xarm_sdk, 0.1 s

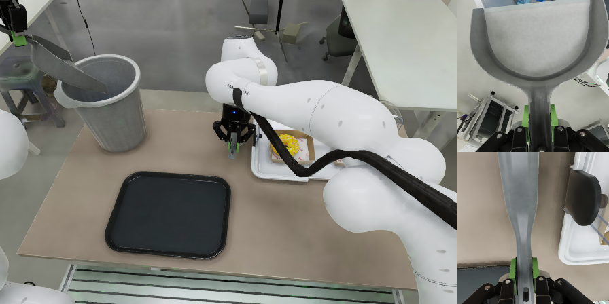R 540 32 73, -30 0 -95, -2 -100 0, 21. L 521 531 446, -19 17 -97, -65 -76 0, 27. Camera -65 -3 823, 62 5 -79, 8 -100 0
right.set_servo_cartesian([540.4, 32.1, 72.9, 179.8, 17.4, -1.5])
right.set_gripper_position(203)
left.set_servo_cartesian([520.6, 531.3, 446.4, -179.8, 14.7, -40.5])
left.set_gripper_position(260)

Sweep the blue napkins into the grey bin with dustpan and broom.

right.set_servo_cartesian([540.2, 32.0, 72.5, 179.8, 17.4, -1.5])
right.set_gripper_position(308)
left.set_servo_cartesian([520.8, 519.6, 446.2, -179.6, 14.3, -40.0])
left.set_gripper_position(4)
